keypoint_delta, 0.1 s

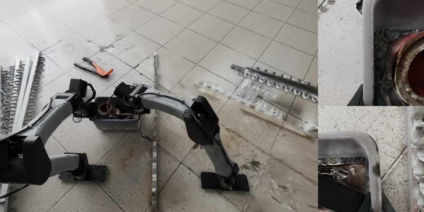R -85 734 477, -2 90 44, 100 3 0, 9. L -314 732 448, 1 93 37, 100 -2 2, 8. Camera 828, 1 83 56, 100 -1 0

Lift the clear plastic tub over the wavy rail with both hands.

R501491501513496511496494511 L500494503489497509506496510
